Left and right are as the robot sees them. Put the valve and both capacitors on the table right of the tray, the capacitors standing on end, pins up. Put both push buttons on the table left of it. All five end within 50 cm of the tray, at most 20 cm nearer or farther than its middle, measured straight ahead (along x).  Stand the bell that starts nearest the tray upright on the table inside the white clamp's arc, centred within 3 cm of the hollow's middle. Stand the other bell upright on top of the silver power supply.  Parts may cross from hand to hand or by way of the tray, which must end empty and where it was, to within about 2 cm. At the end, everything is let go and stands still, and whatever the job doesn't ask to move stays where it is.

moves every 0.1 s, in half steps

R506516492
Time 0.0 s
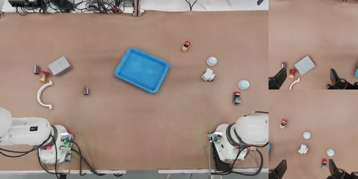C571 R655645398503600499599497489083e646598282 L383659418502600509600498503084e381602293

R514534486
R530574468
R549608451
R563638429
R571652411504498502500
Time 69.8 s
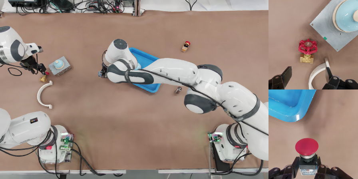C571 R448750364456590499502500400036e576662305 L346748362500598481599497485067e372602291

R498514506 L484500502496502506500
R500520504 L484500502496502506500
R500522502 L486500502
R498520502 L490502502
R496512500 L494504502
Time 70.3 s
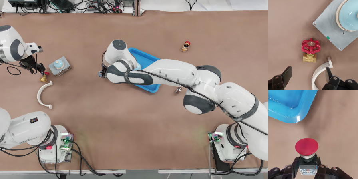C571 R449752364458591500502501400036e576664305 L344748362497598479599500484067e372603292

R496504502
R498496502
R500494502
R502494500
R504498500
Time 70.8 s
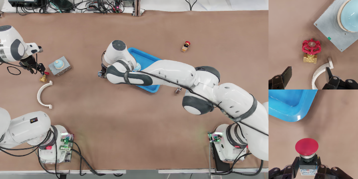C571 R448752365458591500502501400036e575665305 L344748363497598479599500485067e371603293

R504500498
R504500498
R504500498
R504498498
R504498498
R504518498 L498508496508506498500
R504536498 L496518494514510496500
R504554498 L492540490526518494500
R502566500 L492560480536524490500
R498560502 L494578476532522490500
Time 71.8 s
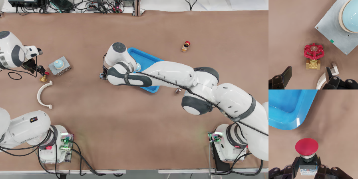C571 R450759363460592499502500400036e575667305 L342753363497600491597501477067e370603293

R492548506 L500586474524516490500
R486532508502500506490 L504580482514510494500
R482518510502500508490 L506570494508506494500
R482508510502500508490 L504546502506504496500
R482504510502500508490 L500526502
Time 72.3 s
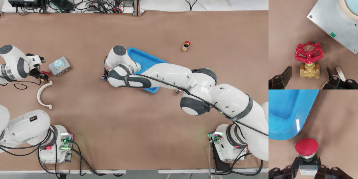C571 R450764363461592499502500400036e575671305 L343766360500600498596500472067e365606298

R484502508502500508490 L496510504
R484502508502500508490 L494502504
R486502508502500508490 L494500504
R486504508502500508490 L494500502
R488504504500500506490 L496502500
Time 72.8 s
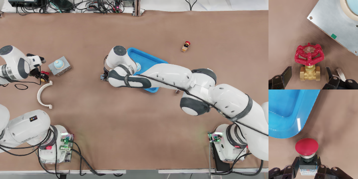C571 R450764364459591500501501400036e574672305 L342766361500600500596500471067e365607299

R490504502 L498502498
R492500500
R494500500 L504504498
L506504498
L506502498
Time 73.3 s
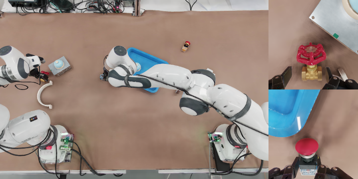C571 R448764365458591500501500400036e575674306 L342766361500600500596500471067e365607299

R500500496 L504502496
R502500496
R502500496
R502500496
R502500496
R502500496
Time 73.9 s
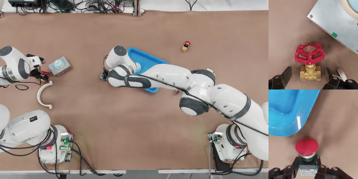C571 R448764365458591500501501400036e575674306 L342767361500600500596500471067e365607300

hold
R502500498500500500540 L500498500500498500460
R504500498500500498540 L500498500500498500460
R504500498500500498540 L500498500500500500460
R504500498500500498539 L500498500500500500460
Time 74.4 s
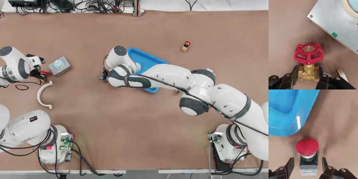C571 R448764364457590500501500400064e575674306 L342767361500600500596500471039e365607300

R504500498500500498526 L500498502500500500461
R504500498500500498512 L500498502500500500462
L500498502500500500462
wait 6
R504476500 L500476502
R506456500 L500454502
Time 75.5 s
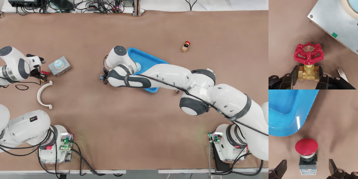C571 R448763364458591499502500400083e575672306 L342766361500600500596500471039e366606298

R536430502504492498500 L516404506
R564410503508484496500 L534360512498504500490
R614408503514470492500 L574338525500508500490
R652412504518458488500 L608334535500512502490
R688438502522448486500 L646372542502514502490
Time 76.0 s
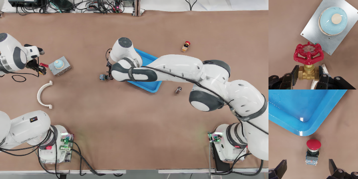C571 R461749367461592500518507402083e581650306 L353744366501600500595499468039e376600284

R706462496524440484500 L669414546500514502490
R712484488524436486500 L681458546498512500490
R710494486524434486500 L683486546498512500490
R702496486524432486500 L683500546496510500490
R696490492526430486500 L681504546496510498490
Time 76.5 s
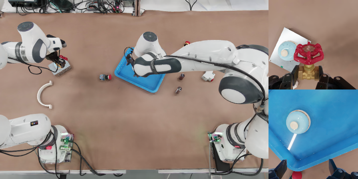C571 R501747368472596497556514418083e598625305 L388736373500600502590501457039e385598278

R690480496524430488500 L684506544496510498490
R684472500524430488500 L684508542496510500490
R682466502522428490500 L686508538496510502490
R680464506522428490500 L684508534496512504490
R678462508522428490500 L684508530496512504490
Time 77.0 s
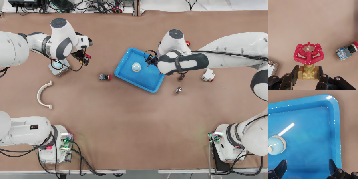C571 R539744367481598496586515452083e616610300 L426735377502600501586499450039e389600287

R678462510520428488500 L684510528498512504490
R676462512520428488500 L684510522498512504490
R676462512518426486500 L686510518498510504490
R678462512514426484500 L686510512498510504490
R678460514514426484500 L688510508500510504490
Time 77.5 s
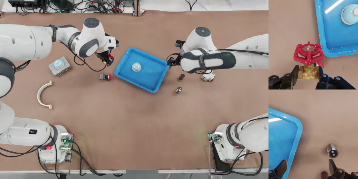C571 R575741367490599497599510495083e630602291 L462735375502600500581498442039e396606298

R674460520512428484500 L688510502500510504490
R668460522512430486500 L688512498500510504490
R632464521510444488500 L686514494500510504490
R600468523508456490500 L686516490502510504490
R552474523508472492500 L684534486502508504490
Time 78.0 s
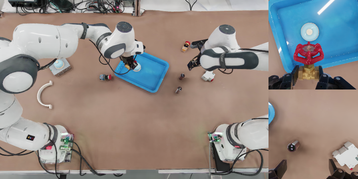C571 R604737367497600496595504530083e638598282 L499735367502600499575498434039e409616308

R520478524508482494500 L680550480502508504490
R502482526508488494500 L658580486502506506490
R498482528508490496500 L636602492504504506490
R498482530508492496500 L592614509504500506490
R496482530508492496500 L558616523504498504490
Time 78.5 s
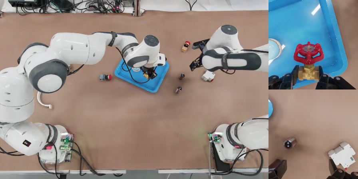C571 R606737367498600497594502534083e639598280 L526748357501600497570497429039e425631314

R496482530506494496500 L526594534506496504490
R494486524 L512572542506496502490
R494494516 L504552540508494502490
R498500508 L504542536508496502490
R500504502 L504538532510496502490
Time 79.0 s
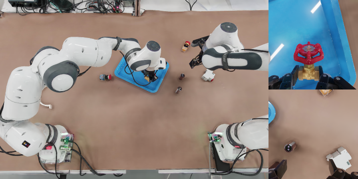C571 R605734371499600500593500537083e639598280 L528760359501600496571497429039e430640317

R502506500 L504538528510496502490
R502506500 L504536528510496502490
R500506500 L504532526508496502490
R498506502 L504526528508496502490
R498504502 L504520528508496502490
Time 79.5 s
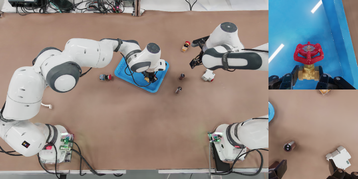C571 R605734370500600500593500537083e639598280 L528764359500600496571497429039e431642318

R498504502 L504516528508496500490
R498504502 L504514528508496502490
L502514526508496502490
L502514526508496502490
L502514522506498502490
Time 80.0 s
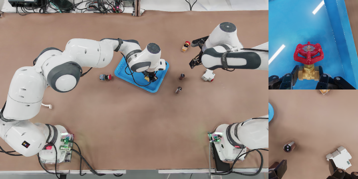C571 R605735371500600499593500536083e639598281 L528764361500600498571499430039e431643318

L502510514
L502506508
hold
hold
L498496498
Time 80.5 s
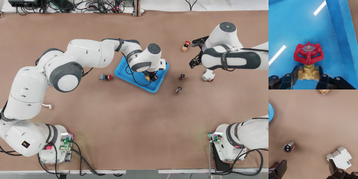C571 R605735371500600499593500536083e639598281 L529766362500600499572500430039e432644319

L496498498
L494498498
L494498498
L494498498
L494498498
L496498498
L496498498
L496498498500500500540
L496498498500500500540
L496498498500500500540
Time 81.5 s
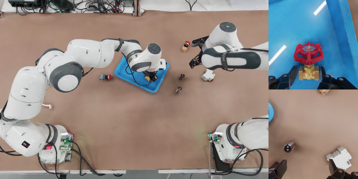C571 R605735371500600499593500536083e639598281 L529766362500600499572500430053e432644318

L496498498500500500537
L496498498500500500524
L496500498500500500512
L496500496
L496500496
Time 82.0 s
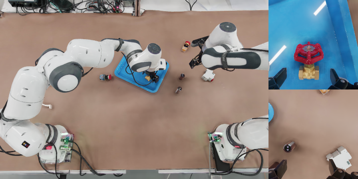C571 R605735371500600499593500536083e639598281 L528765362500600500572500430084e432644318

L496500498
hold
hold
hold
hold
R498502514502508502500 L502490500
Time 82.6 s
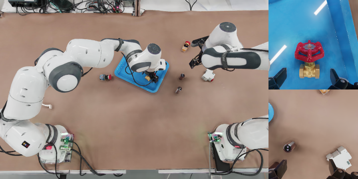C571 R605735371500600499593500536083e639598282 L528765362499600500572500430084e432643318

R496506530502516502500 L502478500
R491516570502534500500 L500446502500498500500
R489530608502548500500 L496418504498496500500
R486546650504562498500 L472400526490480502500
R486562676506572498500 L451394545482464504500
